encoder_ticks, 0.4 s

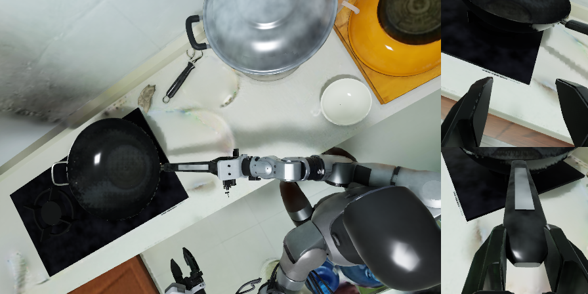R joints -79 35 23 29 8 51 8, 245 289 168, 33 86 -39, 93 -37 -2, 24. L joints 44 46 95 12 -46 49 -63, 46 487 196, 87 25 -42, 36 -92 19, 54. Camera 246 126 845, 6 18 -98, -41 -89 -19
1150,2442,2314,2372,2142,2633,2133,24,2551,2569,3127,2183,1524,2607,1327,54

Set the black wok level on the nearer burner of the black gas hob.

1069,2494,2267,2527,2134,2493,2109,0,2551,2569,3127,2183,1524,2607,1327,55
